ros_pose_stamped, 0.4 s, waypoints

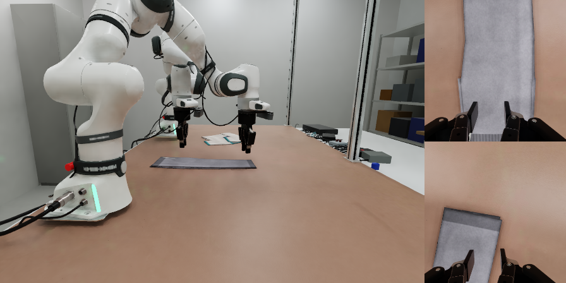R 440 -141 84, 0 2 -100, 28 -96 -1, 40. L 154 -83 91, 0 1 -100, -7 -100 -1, 39. Camera 331 -1159 340, -4 98 -21, 100 4 0
right_pose: {position: {x: 0.4400, y: -0.1411, z: 0.0844}, orientation: {x: -0.990, y: -0.140, z: -0.003, w: 0.007}}
right_gripper: {position: 0.0403}
left_pose: {position: {x: 0.1539, y: -0.0829, z: 0.0913}, orientation: {x: -0.999, y: 0.035, z: -0.001, w: 0.006}}
left_gripper: {position: 0.0395}

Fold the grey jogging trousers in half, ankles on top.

right_pose: {position: {x: 0.4563, y: -0.1236, z: 0.0864}, orientation: {x: -0.935, y: -0.355, z: -0.002, w: 0.001}}
right_gripper: {position: 0.0398}
left_pose: {position: {x: 0.1973, y: 0.0481, z: 0.1164}, orientation: {x: -0.999, y: 0.043, z: 0.000, w: 0.000}}
left_gripper: {position: 0.0397}
